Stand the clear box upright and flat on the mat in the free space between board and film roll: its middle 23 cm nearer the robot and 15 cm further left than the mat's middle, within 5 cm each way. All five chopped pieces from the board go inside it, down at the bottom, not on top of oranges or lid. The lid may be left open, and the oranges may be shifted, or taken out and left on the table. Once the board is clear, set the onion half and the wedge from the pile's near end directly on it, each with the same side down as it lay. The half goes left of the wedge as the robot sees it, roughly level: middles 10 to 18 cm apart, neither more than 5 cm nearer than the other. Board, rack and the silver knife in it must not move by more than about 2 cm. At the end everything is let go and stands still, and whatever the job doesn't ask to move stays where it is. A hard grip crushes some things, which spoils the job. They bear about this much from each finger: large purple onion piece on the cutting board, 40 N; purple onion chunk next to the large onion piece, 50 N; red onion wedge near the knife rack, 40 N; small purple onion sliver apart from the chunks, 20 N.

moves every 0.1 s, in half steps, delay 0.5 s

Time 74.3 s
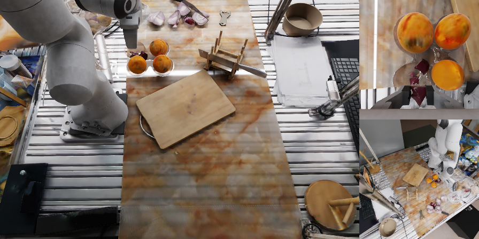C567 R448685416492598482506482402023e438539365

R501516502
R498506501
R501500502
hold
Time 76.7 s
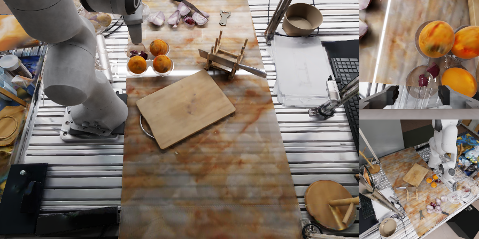C567 R452682427495599487539490408072e449541364

R533536559513440502500e551552533
R525526541507462501500e529536523
R506508519503480498500
R496502509
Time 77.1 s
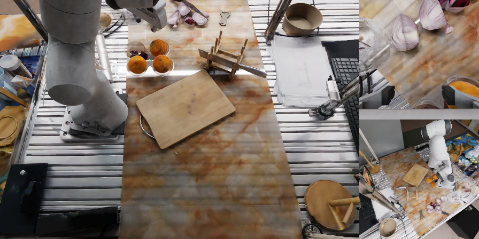C567 R462687446493600497588504453075e470551368

hold
hold
hold
hold
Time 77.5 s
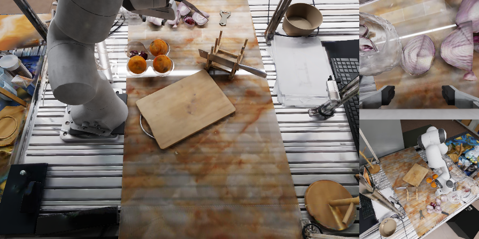C567 R467692455493600501598507484075e479560373

R502500520499504498477
R506500540499506498477
R513502568499508494486
R516504582498510492508
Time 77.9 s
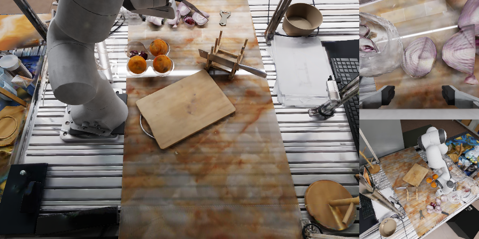C567 R467692455493600501598507484075e479560373

R517504584498510492505
R515504581496510493500
R513520557498508497500
R511534540
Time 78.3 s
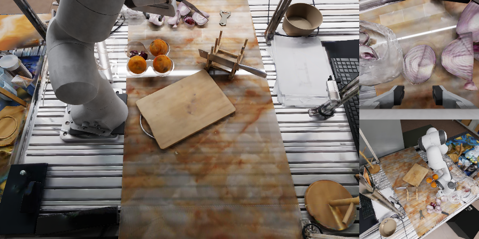C567 R468692462495600501598506480047e479563377

R505542518
R505536509
R500524496
R495518487
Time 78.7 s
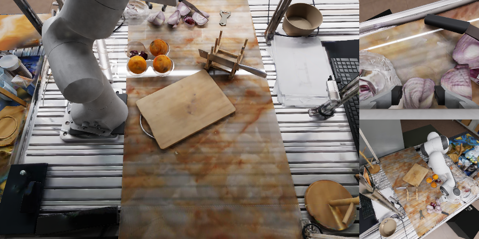C567 R471693478500600500596500474050e480569386

R493508476
R493502467
R492496465e487474489
R490496466e486476492
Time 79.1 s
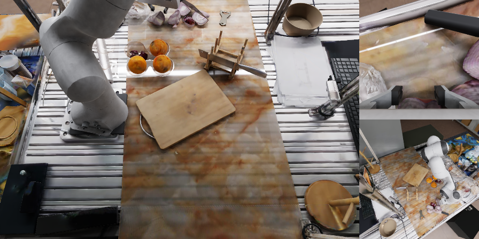C567 R472701480499600500596501473050e481574390

R495498482
R497498495
hold
hold
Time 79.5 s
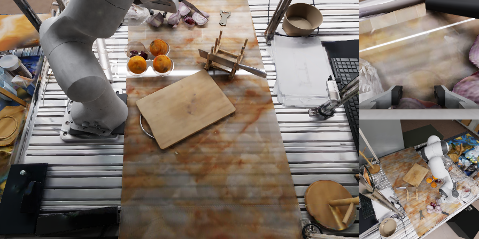C567 R470702474499600500596501474050e480573389

hold
R501484506
R503468510
R501448502500500500528
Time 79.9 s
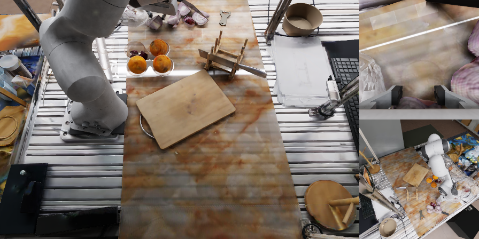C567 R470702472500600500596501473050e479571388

R499442489498502501528
R484464456500508504517
R476486433501514506500
R466504411504518507500
R466502407504518507500
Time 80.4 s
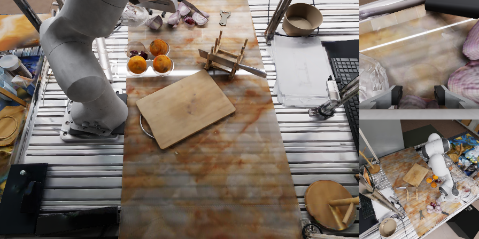C567 R470696474500600501596500473061e478568386

R473498428503514505500
R482498451502510503500
R495498482
R497498495
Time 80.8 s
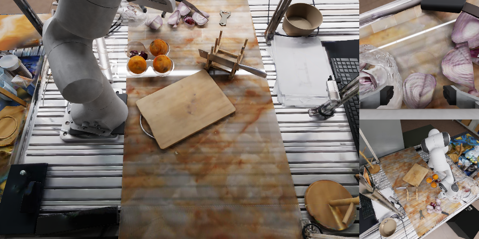C567 R465692462496600501593504464079e475561380

hold
hold
hold
R502518503500496500500
